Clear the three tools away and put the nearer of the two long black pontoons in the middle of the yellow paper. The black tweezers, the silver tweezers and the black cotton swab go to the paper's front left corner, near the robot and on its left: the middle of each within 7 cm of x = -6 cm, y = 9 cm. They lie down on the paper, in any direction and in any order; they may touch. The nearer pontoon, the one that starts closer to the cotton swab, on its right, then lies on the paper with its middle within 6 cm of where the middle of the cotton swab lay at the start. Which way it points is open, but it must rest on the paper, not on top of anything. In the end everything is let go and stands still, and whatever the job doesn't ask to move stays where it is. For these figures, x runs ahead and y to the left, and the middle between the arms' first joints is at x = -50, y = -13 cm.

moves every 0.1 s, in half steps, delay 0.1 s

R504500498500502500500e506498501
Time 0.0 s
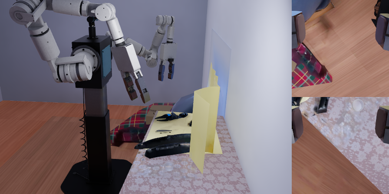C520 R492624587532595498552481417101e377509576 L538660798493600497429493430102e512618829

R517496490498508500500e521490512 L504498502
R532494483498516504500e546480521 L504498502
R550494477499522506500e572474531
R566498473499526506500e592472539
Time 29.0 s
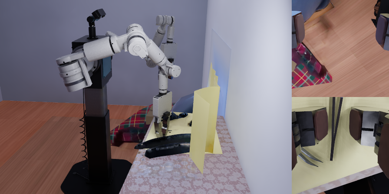C520 R525713657499600499439499421039e486547608 L538660798493600497429493430102e512618829

R496500504500506500500
R496500504500506500500
R496500504
R496500504500504500500
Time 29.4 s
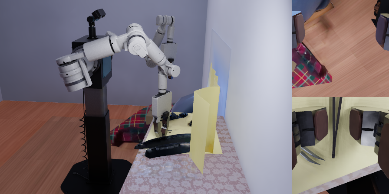C520 R524713658499600499436499423039e486547609 L538660798493600497429493430102e512618829

R496500504500506500500
hold
R498502502500502500500e505508493
R498504502500504500500e506508495
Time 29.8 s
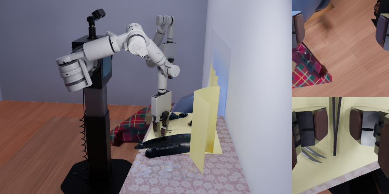C520 R523713659499600499434499425039e486547610 L538660798493600497429493430102e512618829

R496504504500504502500
R496504502500506500500
R498504502
R500500500500500500500
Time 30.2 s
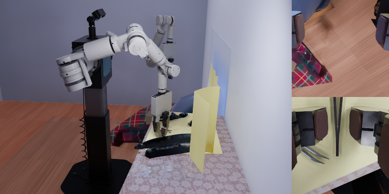C520 R523713659499600499431499427040e486547609 L538660798493600497429493430102e512618829

R500500500
R508502499
R504496498
hold
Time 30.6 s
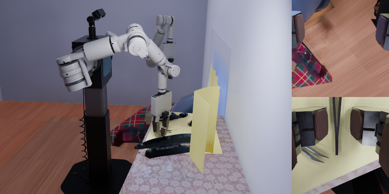C520 R523713659499600500431499427039e486547609 L538660798493600497429493430102e512618829

hold
hold
hold
hold
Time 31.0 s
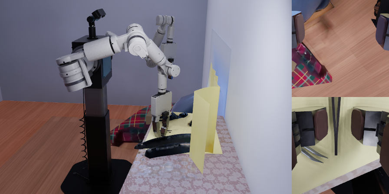C520 R523713659499600500431499427037e486547609 L538660798493600497429493430102e512618829

hold
hold
R500500500500502500495
hold
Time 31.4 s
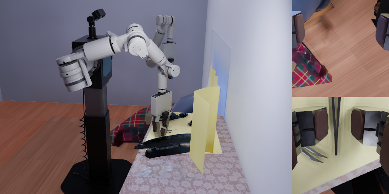C520 R523713659499600500431499427033e486547609 L538660798493600497429493430102e512618829

R500500500500500500507
hold
hold
R500500500500500500506
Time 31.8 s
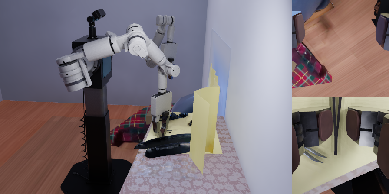C520 R523713659499600500431499427033e486547609 L538660798493600497429493430102e512618829

hold
hold
R500500500500500500507
hold
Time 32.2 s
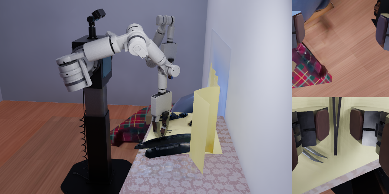C520 R523713659499600500431499427037e486547609 L538660798493600497429493430102e512618829

hold
R500500500500500500506
hold
hold
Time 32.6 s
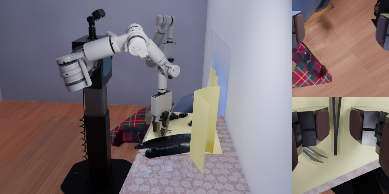C520 R523713659499600500431499427029e486547609 L538660798493600497429493430102e512618829

R500500500500500500505
hold
hold
R500500500500500500505
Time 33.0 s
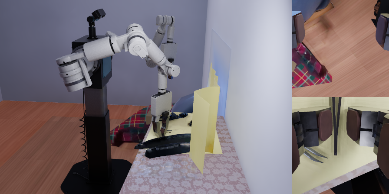C520 R523713659499600500431499427033e486547609 L538660798493600497429493430102e512618829

hold
hold
R500500500500500500506
hold
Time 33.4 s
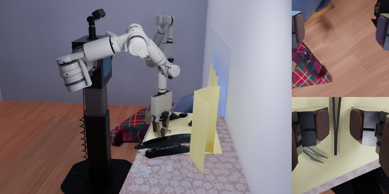C520 R523713659498600500431499427037e486547609 L538660798493600497429493430102e512618829

hold
R500500500500500500506
hold
hold
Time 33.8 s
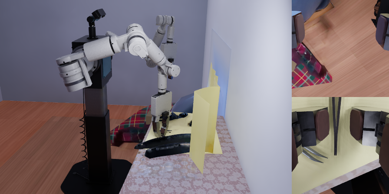C520 R523713659498600500431499427030e486547609 L538660798493600497429493430102e512618829

R500500500500500500505
hold
hold
hold
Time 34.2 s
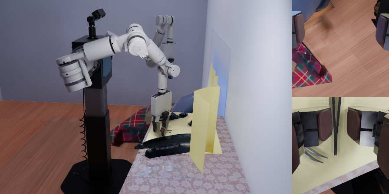C520 R523713659498600500431499427033e486547609 L538660798493600497429493430102e512618829

hold
hold
R500500500500500500505
hold
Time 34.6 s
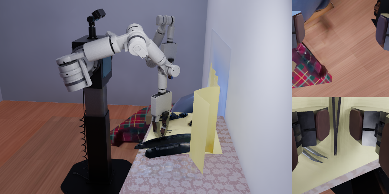C520 R523713659498600500431499427037e486547609 L538660798493600497429493430102e512618829

hold
R500500502500500500505
hold
hold
